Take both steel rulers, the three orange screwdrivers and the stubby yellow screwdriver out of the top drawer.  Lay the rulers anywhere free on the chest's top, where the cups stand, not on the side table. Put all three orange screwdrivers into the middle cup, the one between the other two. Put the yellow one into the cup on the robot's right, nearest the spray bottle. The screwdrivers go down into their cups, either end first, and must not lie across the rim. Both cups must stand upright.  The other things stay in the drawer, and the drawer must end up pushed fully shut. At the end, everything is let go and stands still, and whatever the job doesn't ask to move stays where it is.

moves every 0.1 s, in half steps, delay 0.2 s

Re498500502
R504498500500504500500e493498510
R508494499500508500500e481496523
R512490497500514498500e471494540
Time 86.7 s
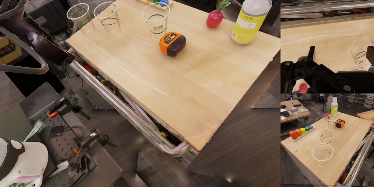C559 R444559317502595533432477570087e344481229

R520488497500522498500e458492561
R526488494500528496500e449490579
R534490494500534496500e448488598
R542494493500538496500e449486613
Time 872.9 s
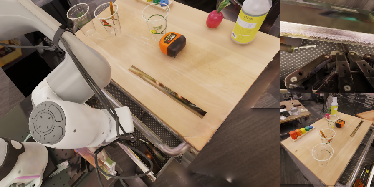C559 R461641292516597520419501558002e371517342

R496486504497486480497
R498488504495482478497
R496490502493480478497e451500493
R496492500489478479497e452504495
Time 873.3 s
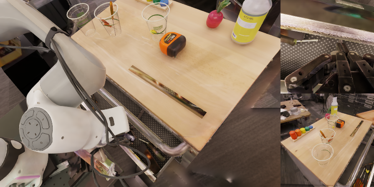C559 R462640293522595523416506554002e369517342

R498492500489478481497
R498492502491478483497
R498492502491476483497
R498494498493474490497
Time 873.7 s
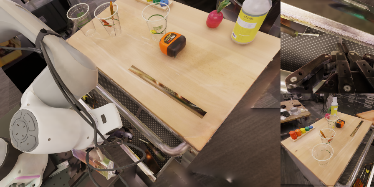C559 R462639293528593523412515545002e365517341

R496494496496474498497
R496496496500474506497e522510507
R498494494501474512497e541508509
R503494490501476510497
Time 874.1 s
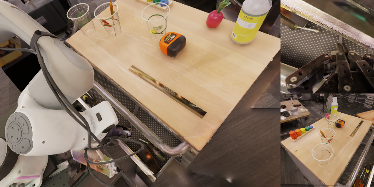C559 R460639294529592526408520534002e364517341

R507494492500476506497
R510496497498476498497
R508496501495476490497
R506496504493476486497
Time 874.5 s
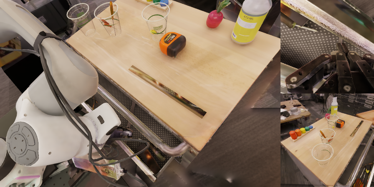C559 R459638293523593530404516524002e368517342

R508496505495476482497
R504496504495476480497
R500496502493476478497e435568512
R500496502493476478497e423584513
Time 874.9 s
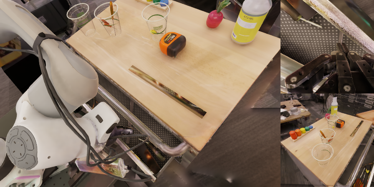C559 R461638294526591532403522513002e369517342

R500494500491474479497
R502492498489474479497
R504490496489474479497e408614506
R504486498489482481497e398612499
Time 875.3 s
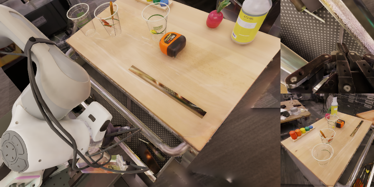C559 R460637295531589534405532503002e363521343

R502484494487488483497
R504486494487492489497
R504488496492496493497e431572488
R508490497e453558493
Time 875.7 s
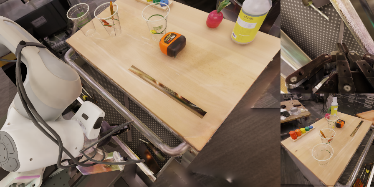C559 R460637295536587534409540494002e355529343

R508494495
R508494497
R506494500
R504496500
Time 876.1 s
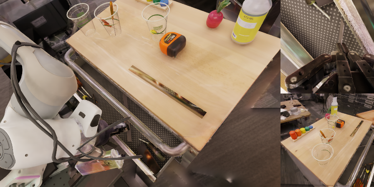C559 R460636294538587532410543491002e350533342

R504496500
hold
hold
hold
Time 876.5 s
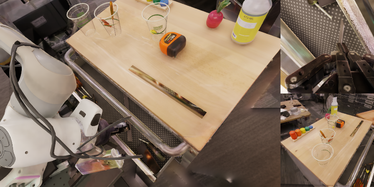C559 R461635294538587532410543492002e347536341

hold
hold
hold
R498496502498502500497
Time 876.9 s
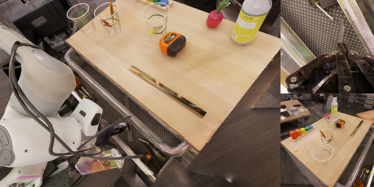C559 R461635294538587531410543491002e345538341

R496490502496504498497
R496488504494504496497e457506481
R496482502490504499497e444508476
R496478500484504499497
R500478496482502499497
R499478492480502501497
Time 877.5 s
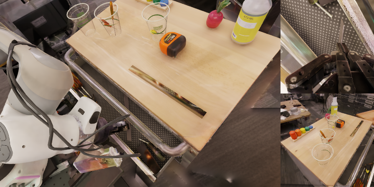C559 R460634295539587529410543492002e341539339

R501476490480502501497
R501478488482502501497
R501476486482502503497e487472489
R497476486480502505497e491466491
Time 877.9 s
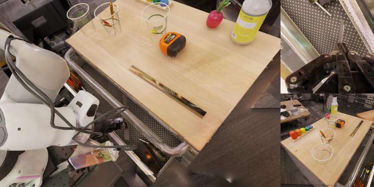C559 R459632295538589523409541490002e336540336

R497478488482502505497
R493482492484500507497
R490486495487498509497
R490488495487498509497e506456498
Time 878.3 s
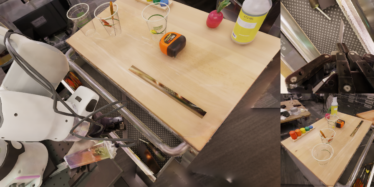C559 R459630293536592517408538488002e334539335

R490488495487498509497e508452499
R488488495489498511497
R490490499491498509497
R494492502492500507497
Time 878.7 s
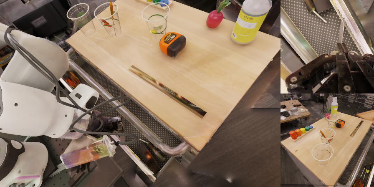C559 R457628291531594512407533485002e333538335

R498494504494500504497
R500496506
R503496508
R503496508
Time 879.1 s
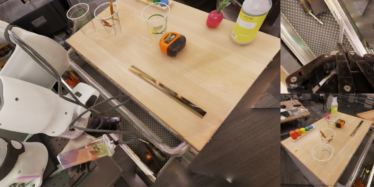C559 R455628290528595509406530484002e334536335

R503496508
R500498506
hold
hold
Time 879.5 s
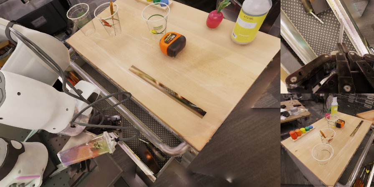C559 R456627290528596508406529483002e334534335

hold
R502500496
R502498496
R502498496
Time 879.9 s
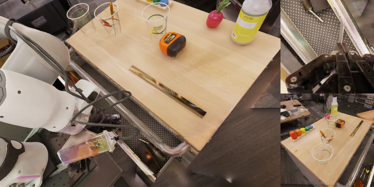C559 R455627291528596508406529483002e334532334

R502498496
R502498496
R502500496
R502500496
R502500496
R502500496
R502500496
R502500496
R502500498
R502500498
hold
R494490494490500505497
R483482489483500509497
R477470489475502512497
